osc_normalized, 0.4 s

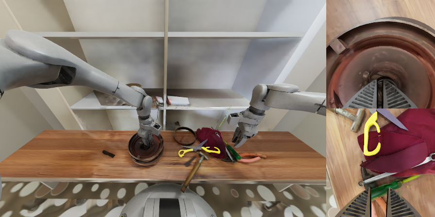R 437 -409 122, 0 0 -100, 97 -24 0, 29. L 475 132 55, 0 0 -100, -89 45 0, 7. Base. Camera 41 27 633, 84 1 -55, 1 -100 0

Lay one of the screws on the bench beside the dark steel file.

[0.000, 0.000, 0.000, 0.000, 0.000, 0.000, 0.51, -0.015, -0.014, 0.000, -0.003, 0.000, -0.014, 0.99, 0.000, 0.000, 0.000]
